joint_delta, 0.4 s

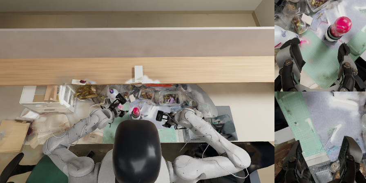R joints -22 -7 16 -126 -17 -27 57, 316 -225 183, 13 41 -90, 95 -31 0, 77. L joints 45 -42 -48 -132 31 17 -69, 387 75 281, 48 -49 -73, -72 -70 0, 68. Camera 66 -11 1343, 39 -1 -92, -2 -100 1

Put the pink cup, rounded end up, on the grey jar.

R500500500500500500500501 L517523488496488485517501
